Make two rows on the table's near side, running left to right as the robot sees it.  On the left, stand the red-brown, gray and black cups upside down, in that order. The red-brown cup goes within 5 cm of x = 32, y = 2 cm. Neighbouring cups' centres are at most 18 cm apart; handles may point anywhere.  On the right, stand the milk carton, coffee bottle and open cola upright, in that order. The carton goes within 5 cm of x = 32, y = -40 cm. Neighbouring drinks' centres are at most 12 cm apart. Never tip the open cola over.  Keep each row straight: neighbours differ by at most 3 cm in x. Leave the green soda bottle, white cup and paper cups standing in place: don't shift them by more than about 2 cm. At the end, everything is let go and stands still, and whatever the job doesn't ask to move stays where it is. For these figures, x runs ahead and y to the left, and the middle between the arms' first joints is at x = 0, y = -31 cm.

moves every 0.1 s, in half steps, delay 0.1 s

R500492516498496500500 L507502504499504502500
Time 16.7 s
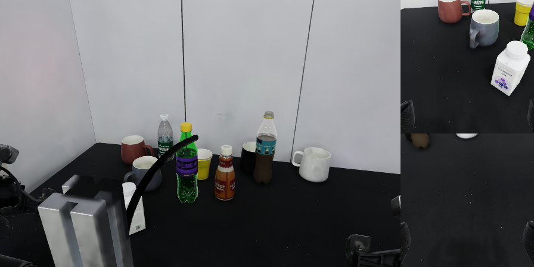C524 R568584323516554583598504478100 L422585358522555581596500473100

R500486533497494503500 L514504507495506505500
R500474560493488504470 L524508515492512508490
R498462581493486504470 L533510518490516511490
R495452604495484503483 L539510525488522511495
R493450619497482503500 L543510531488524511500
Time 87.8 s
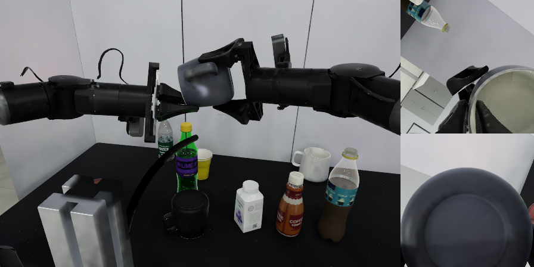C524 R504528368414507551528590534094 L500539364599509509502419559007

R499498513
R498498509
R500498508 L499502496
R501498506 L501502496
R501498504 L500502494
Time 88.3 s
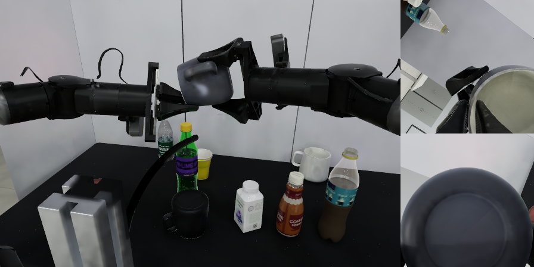C524 R504528369415507552528590534094 L500539365599509510501419559007

R501498504 L500504494500502502540
R501498504 L500506494500502502540
R501496504 L499506496500502502533
R506490499 L498506499500500502513
R507488496 L489504497
R511486495 L481502497
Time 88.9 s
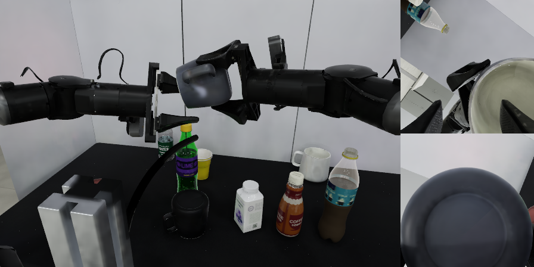C524 R503529370415508552529589534094 L500539364599509510501420559050

R520482491 L464502495
R531482490 L451502492
R536492495500498494490 L435504489
R538500497502498485490 L427506489
R516520500503492472490 L426516492505496511500
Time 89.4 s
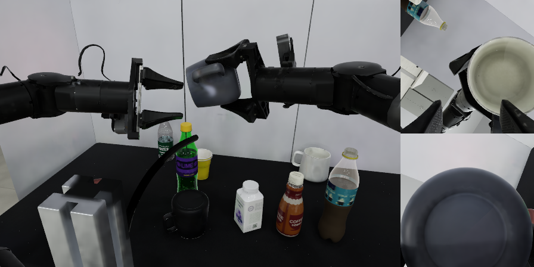C524 R508529373417511554533588533094 L492536363599507510500419558050

R496538507501486463490 L431524495511492518500
R467562516499480453490 L432538500521484528540
R448580523495476448490 L433546504527480534540
R426596525496472441490 L432554507533476541534
R414604526497468439490 L433560511536474547515
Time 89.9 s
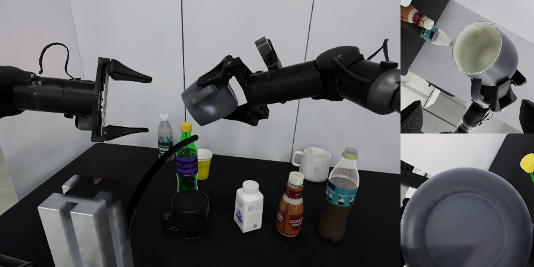C524 R504541377418536545554574540094 L477540363596518520507412547090

R403612526501468438490 L429564512538472552505
R400618527505470439490 L423566515539470556500
R398622528508472440490 L418568516540470560500
R400624529510474442490 L413566516540472562500
R407624532514478447490 L407566517539474566500
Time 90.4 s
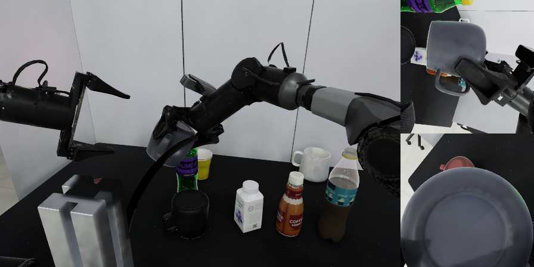C524 R485564382431567528569547555094 L465549363582538542530408524099

R413626532516480449490 L403564516537474567500
R428620534517484454490 L402560512534476570500
R441616537519486460490 L398558513532478570500
R463602540517490469490 L396552514530478571500
R478592543515494476490 L396546512530478569500
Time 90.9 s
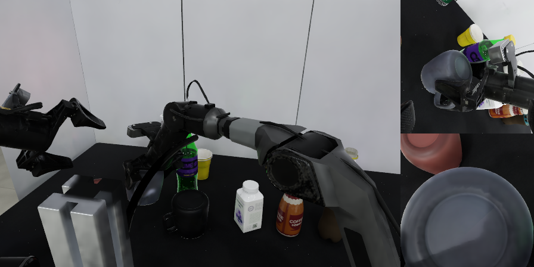C524 R467595388455586524568515571094 L446561365552554566567426508099

R492564533511498487490 L400538511527480567500
R496540524510502498490 L399532509525480568500
R498522515509502502490 L405528507523482566500
R499518511507502504490 L411524506522484563500
R500516508507502502490 L419518506518484557500
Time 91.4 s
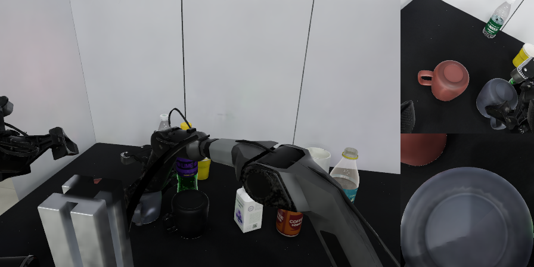C524 R464614392465590526567504574094 L425570366515557581594467506099

R502518508505502503490 L425514504516484554500
R502510508 L437508503513486544500
R501510506 L449506502509490537500
R505508503 L466502504508492525500
R506508500 L479502505505494513500
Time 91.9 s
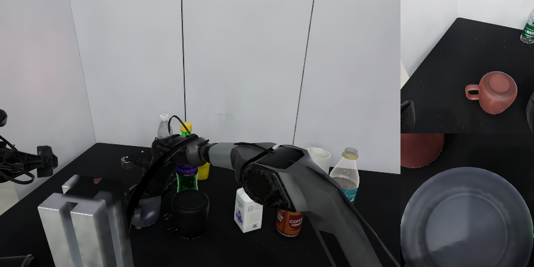C524 R463617393463588529566503575094 L413572366493552585599496511099

R506508500 L487500505504496507500
R508508498 L489500505503496503500
R508508498 L489500505503496503500
R508508498 L491500504503496503500
R508508498 L495500503
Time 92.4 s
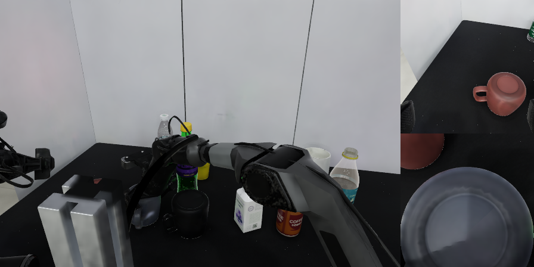C524 R463617393463588529566503575094 L411572366490551586599500512099

R506506499 L497500503
R506506499
R506506499
R505506497
R503506497
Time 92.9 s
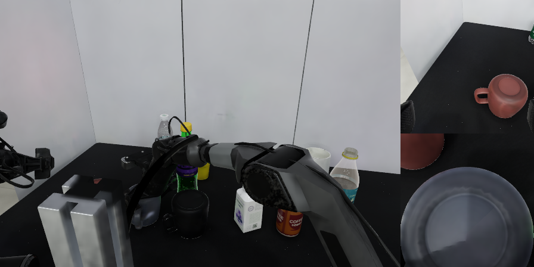C524 R463617393463588530566503575094 L411572366489550586599500512099

R503506497
R503504497
R503504497
R501504498
R501504498
R501504498
R501504498
R501504498
R501510498
R503518497500500498490
R503516497497500497514
R503516497497500497507
R503516495497500497506
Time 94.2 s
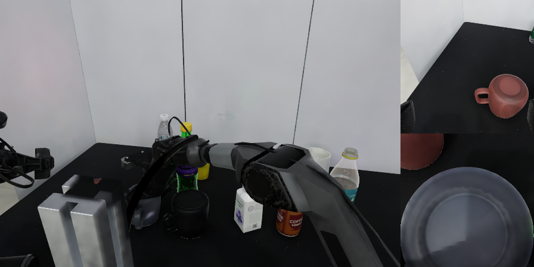C524 R463617393463588530567503575094 L411572366489550586599500513099

R500508500
R501498498
R505488497
R512472491
R517452487
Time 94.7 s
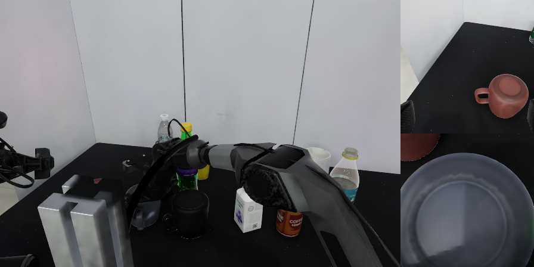C524 R465619391465590527568504573099 L411572366489550586599500513099

R521430484507496502500
R523414484507496502500
R535396477507500504500
R548382469510502506500
R572378466510506508500
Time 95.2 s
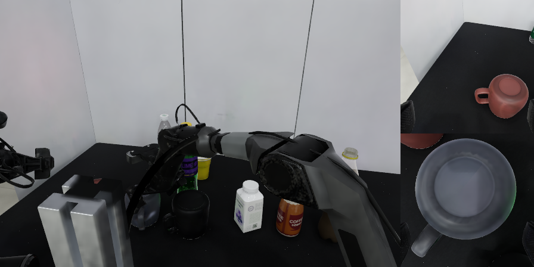C524 R471608386466590526568504573099 L411572366489550586599500513099

R588378466511510510500
R607388465511514510500
R618394462511518510500
R632402459513520511500
R640408457514524513500
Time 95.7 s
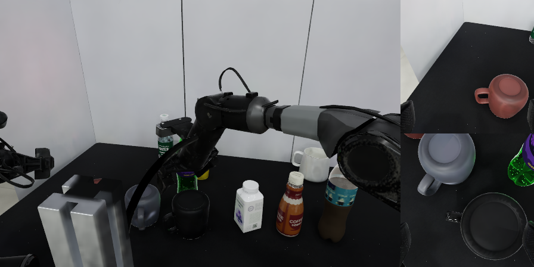C524 R491587377466588532574504567099 L411572366489550586599500513099

R645416453516526513500
R648422451518528514500
R648430449522532513500
R649436446526534512500
R643444446528536512500
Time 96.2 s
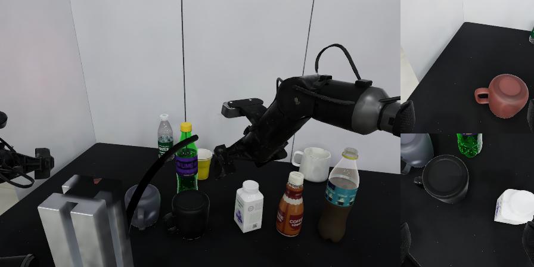C524 R519574367467583545585505553099 L411572366489550586599500513099

R641450444529538509500
R632456442531540507500
R626460442532540504500
R612464445533540500500
R600468446532540498500
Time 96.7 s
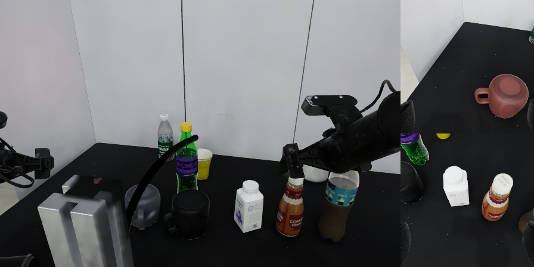C524 R550566353481571568597503523099 L411572366489550586599500513099

R584472450528538497500
R577472454528536497500
R561476462524530496500
R548478469521526495500
R529480483516514496500
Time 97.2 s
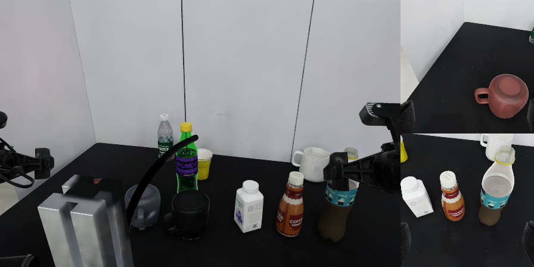C524 R566564344502559581600500498099 L411572366489550586599500513099

R513482493512506497500
R504482499510502498500
R502484501508502498500
R502484501508500498500
R500484502508498498500
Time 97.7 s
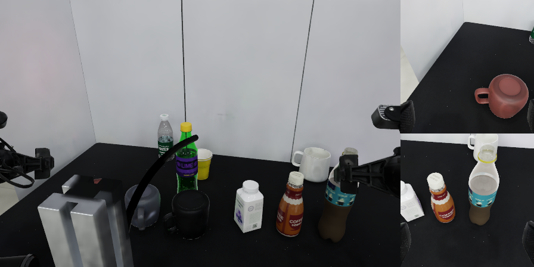C524 R569563342507557582600499492099 L410572366489550586599500513099

R499484502508498498500
R499486502508498500500
R499488502506500500500
R499492502
R500496502
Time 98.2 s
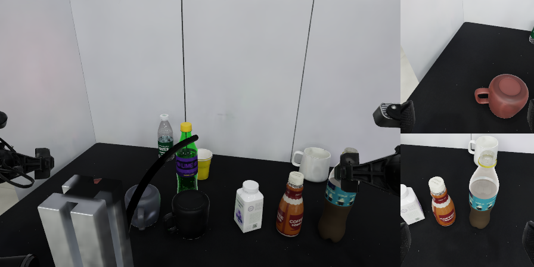C524 R569562342507555583600499493099 L410572366489550586599500513099

hold
hold
hold
hold
hold
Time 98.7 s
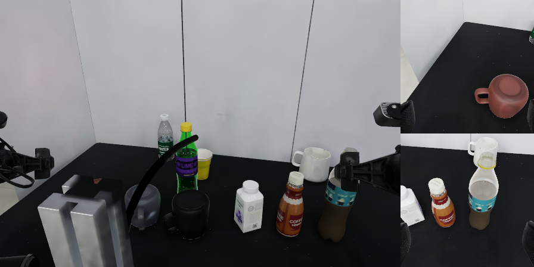C524 R569562342507554584600499493099 L410572366489550586599500513099

hold
hold
hold
hold
hold
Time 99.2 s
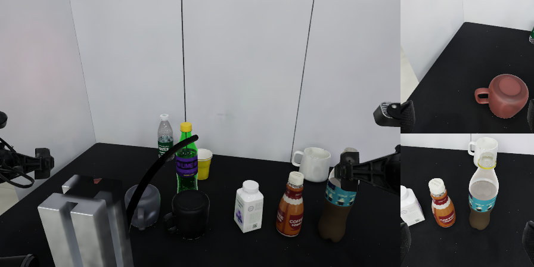C524 R569562342507554584600499493099 L410572366489550586599500513099

hold
hold
hold
hold
hold
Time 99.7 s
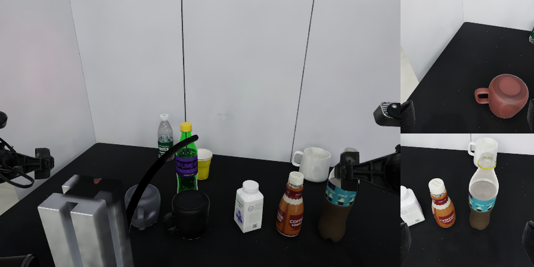C524 R569562342507554584600499493099 L410572366489550586599500513099

done
